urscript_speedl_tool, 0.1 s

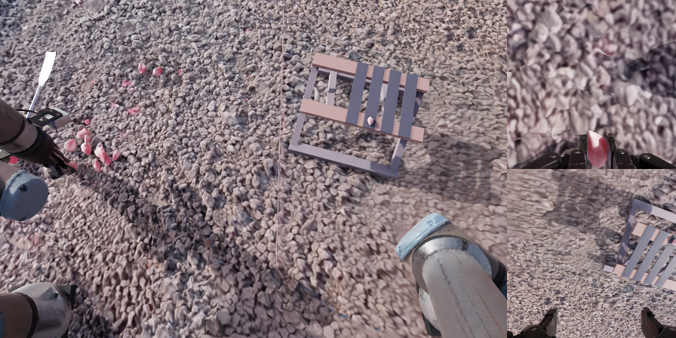R 523 346 332, -4 88 47, -100 -1 -5, 88. L -478 737 276, 0 100 0, -55 0 84, 23. Camera 764, 1 94 34, 100 -1 0

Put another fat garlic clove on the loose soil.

speedl(in_tool([0.000, 0.000, 0.000, 0.00, 0.00, 0.00]), a=5) # right
rq_move(0) # right
speedl(in_tool([0.000, 0.000, -0.047, 0.00, 0.00, 0.00]), a=5) # left
rq_move(254) # left
